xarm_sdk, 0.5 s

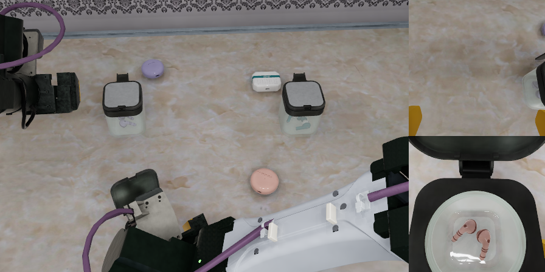R 180 62 54, 63 27 -73, 44 -90 4, 93. L 424 263 151, 70 1 -72, 2 -100 0, 93. Camera -120 5 703, 62 -3 -78, -5 -100 0
right.set_servo_cartesian([180.2, 62.5, 54.0, 176.8, -43.2, 28.3])
right.set_gripper_position(848)
left.set_servo_cartesian([423.7, 263.2, 151.2, -179.9, -44.0, 0.9])
left.set_gripper_position(847)

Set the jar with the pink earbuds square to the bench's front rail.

right.set_servo_cartesian([192.7, 53.0, 65.2, 179.8, -45.3, 4.3])
right.set_gripper_position(553)
left.set_servo_cartesian([423.7, 263.2, 151.2, -180.0, -43.9, 0.9])
